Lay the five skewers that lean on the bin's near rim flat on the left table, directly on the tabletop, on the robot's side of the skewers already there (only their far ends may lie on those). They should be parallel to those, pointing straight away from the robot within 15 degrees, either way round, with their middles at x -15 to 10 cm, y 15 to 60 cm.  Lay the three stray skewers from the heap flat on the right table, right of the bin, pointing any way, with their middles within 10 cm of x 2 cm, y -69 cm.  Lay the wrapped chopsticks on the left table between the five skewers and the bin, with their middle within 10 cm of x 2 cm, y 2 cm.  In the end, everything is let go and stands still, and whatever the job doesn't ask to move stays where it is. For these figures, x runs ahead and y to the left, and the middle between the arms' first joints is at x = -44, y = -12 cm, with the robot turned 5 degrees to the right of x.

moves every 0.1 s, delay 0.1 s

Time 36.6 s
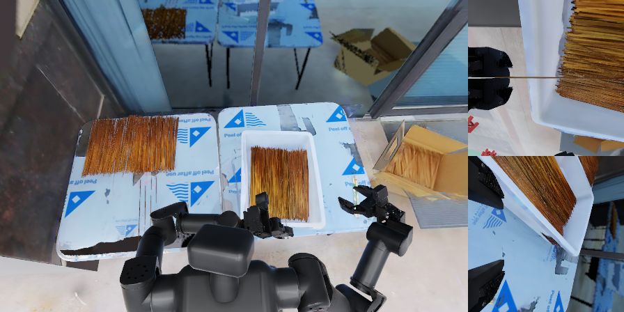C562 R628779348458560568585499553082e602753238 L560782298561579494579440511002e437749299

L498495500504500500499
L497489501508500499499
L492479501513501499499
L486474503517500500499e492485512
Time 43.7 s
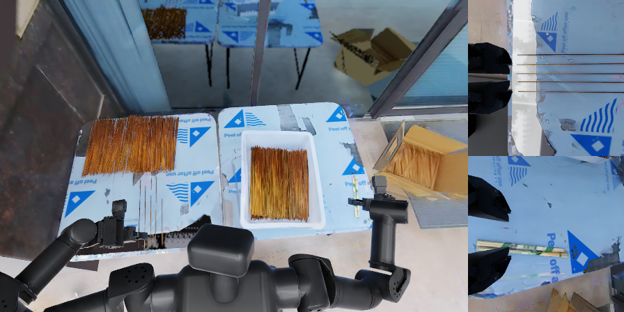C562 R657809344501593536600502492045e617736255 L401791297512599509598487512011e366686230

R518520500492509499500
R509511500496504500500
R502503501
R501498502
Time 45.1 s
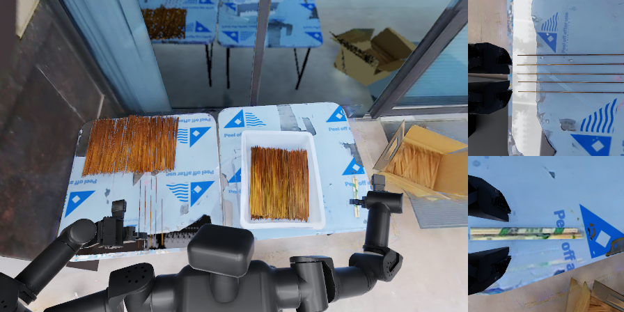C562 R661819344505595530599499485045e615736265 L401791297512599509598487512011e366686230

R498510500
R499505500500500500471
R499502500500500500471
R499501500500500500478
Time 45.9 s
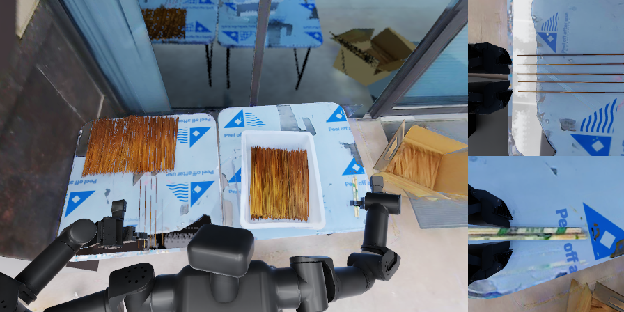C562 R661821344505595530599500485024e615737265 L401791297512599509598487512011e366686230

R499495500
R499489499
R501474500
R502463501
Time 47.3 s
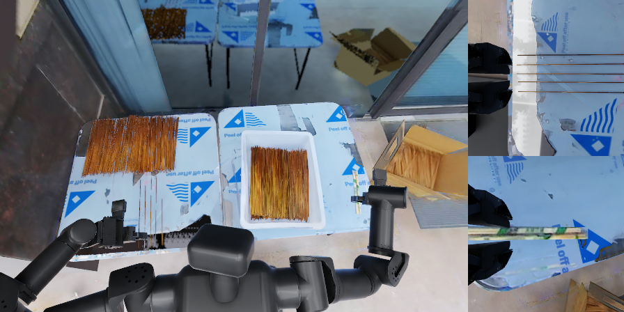C562 R652800344504596528599500486024e619731262 L401791297512599509598487512011e366686230

R472472502501498500490
R469465499500498499490e517463489
R459460500e515463491
R450460500500497500490e511471494
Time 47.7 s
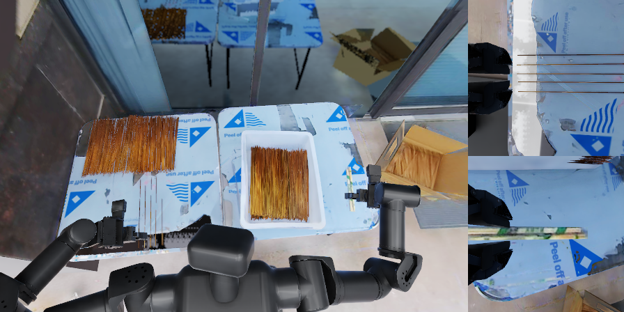C562 R640791344501596529599502489024e623723259 L401791297512599509598487512011e366686230

R443459500500497500490e508475495
R434459501500496500490e509471494
R427461500500496500490e508467495
R421467498499496500490e507468498
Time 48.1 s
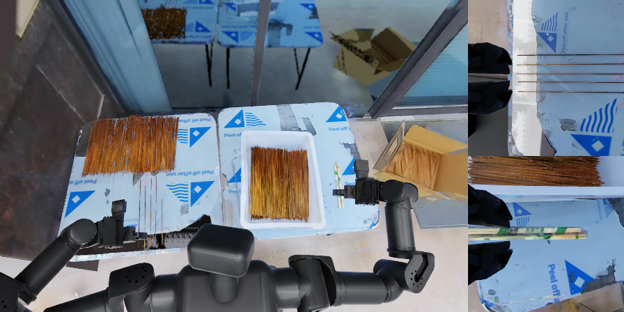C562 R618778345499595531600504493024e626713258 L401791297512599509598487512011e366686230

R422475496498495500490e505470504
R429485497499494499490
R433488499500495499490
R430491498499494500490
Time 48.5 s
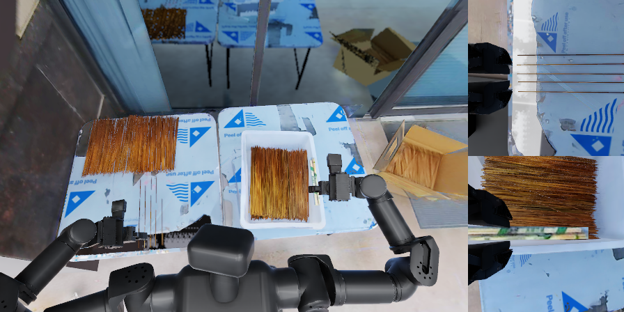C562 R587768344496595530600505498024e626698262 L401791297512599509598487512011e366686230

R430493498499494500490
R430497497499495501490
R430501496499495501490e477451541
R430502498500494500490
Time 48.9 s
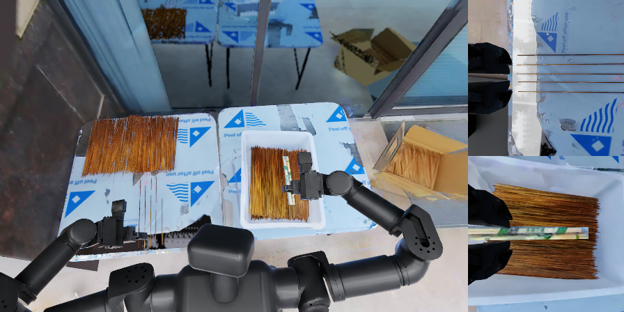C562 R558766344493596529600506504024e620678276 L401791297512599509598487512011e366686230

R428503499500494500490
R428506499500495501490
R429509499500494501490
R429512499500494501490
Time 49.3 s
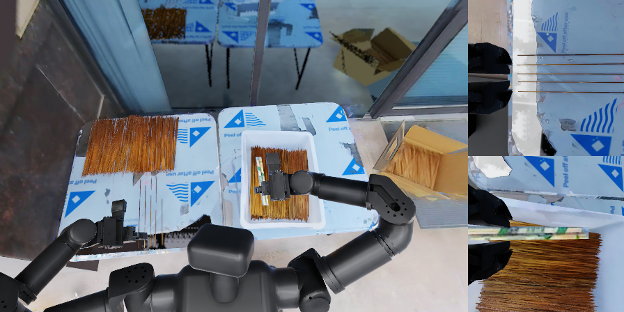C562 R529768343490595528599507511024e602667296 L401791297512599509598487512011e366686230

R429514500500495502490
R430518500500496502490e451518544
R431521501500496501490e451528541
R431527500499496502490
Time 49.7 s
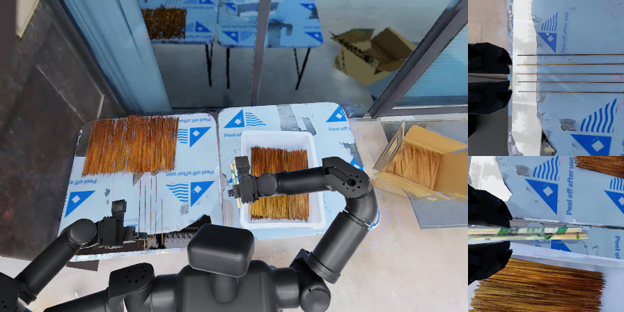C562 R501776342487595527598508517024e580669313 L401791297512599509598487512011e366686230

R433530501500496502490
R438536501500496502490
R441541501500497502490e456554519
R450549501500498501490e463563513
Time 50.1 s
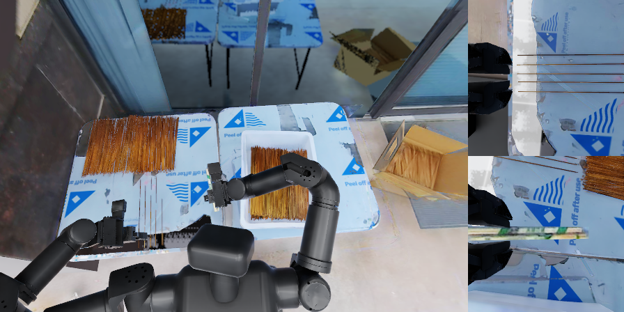C562 R475790343484595528597510524024e559684322 L401791297512599509598487512011e366686230

R455557497498498502490
R469557498
R483555502500499500490e480551496
R494543502e494545494
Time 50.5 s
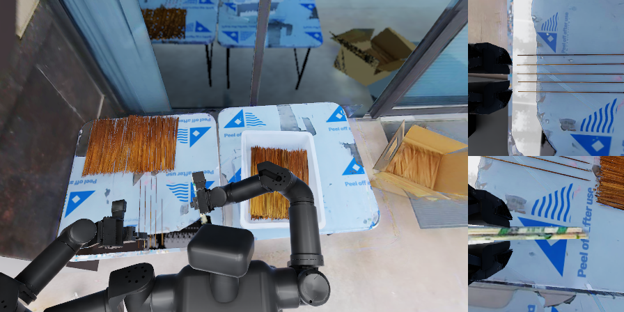C562 R461812343481594527595511527024e546703324 L401791297512599509598487512011e366686230

R497531498
R496513499500500501515
R499505501500499500515e505515497
R500502501500500500512e506512498
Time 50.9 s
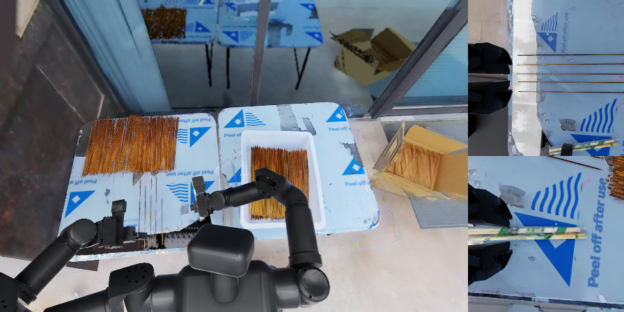C562 R461820342481595526595511528032e545713322 L401791297512599509598487512011e366686230

R499500500499501501505
R498498501
R499498501
R499498501
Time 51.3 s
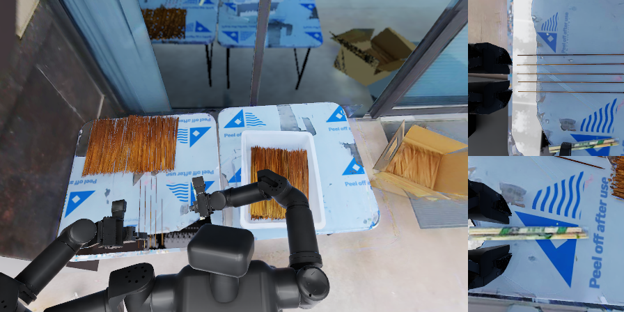C562 R460821341481595525595512527037e547715322 L401791297512599509598487512011e366686230

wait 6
R507487501500502500500
R515474502500503499500
R524458503499504499500
R529449502498505500500e541482501
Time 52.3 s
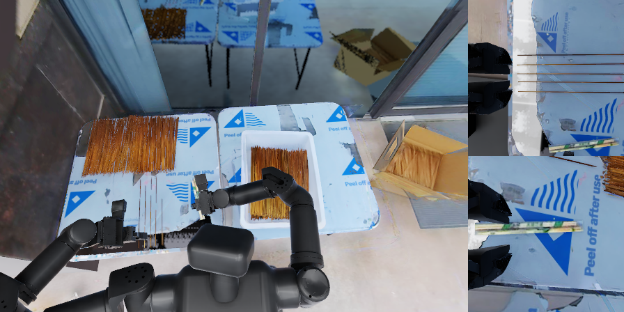C562 R465813342483595525597511524037e552712323 L401791297512599509598487512011e366686230

R535445504499507500477e546481498
R537445501498508500477
R542448501498508499482
R546451504499508499493
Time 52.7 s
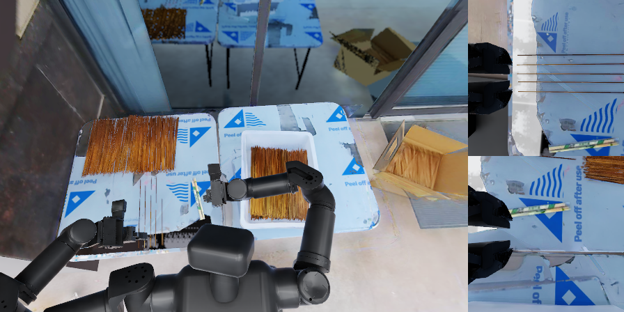C562 R484789344488596523599510510016e573701321 L401791297512599509598487512011e366686230

R553460504498509498500
R557465504498510498500
R561475505498510498500
R563483505498510498500
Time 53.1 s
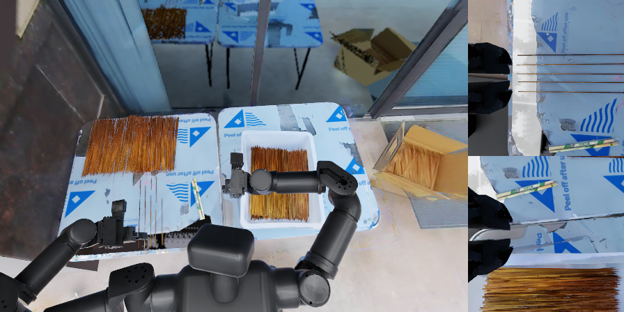C562 R504776346493597522600507497015e589694315 L401791297512599509598487512011e366686230

R566494504497510498500
R568501503497510498500
R568510503497510498500
R567516503497510498500
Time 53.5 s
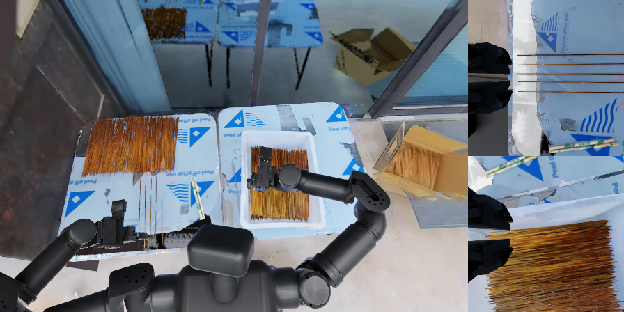C562 R535774349499598519598505481015e608693300 L401791297512599509598487512011e366686230

R566522503497510498500
R565525503497509498500
R560528502496508498500
R557529502497507498500
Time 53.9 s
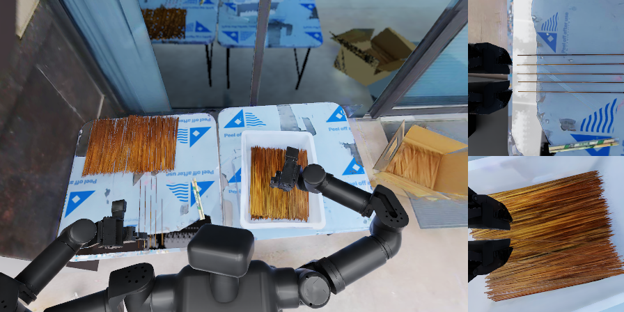C562 R560782352503599515595502468015e617695289 L401791297512599509598487512011e366686230

R544525501498505499500
R533520499498504499500
R516511498
R506505497
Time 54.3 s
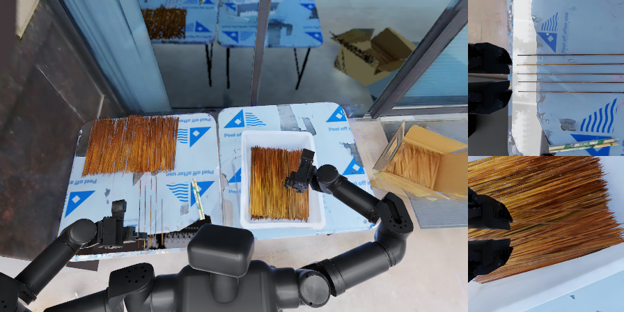C562 R574789353505599514593500463015e620697284 L401791297512599509598487512011e366686230

R501503498
R501503498
R500503498
R500503498
R501502498
hold
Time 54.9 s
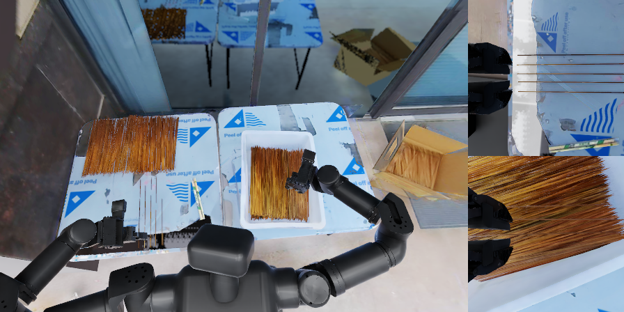C562 R574790353506599513593500463015e620697284 L401791297512599509598487512011e366686230

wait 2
R500508500500499500500
R500515499500498500500
R500518497
R500516498499499500500
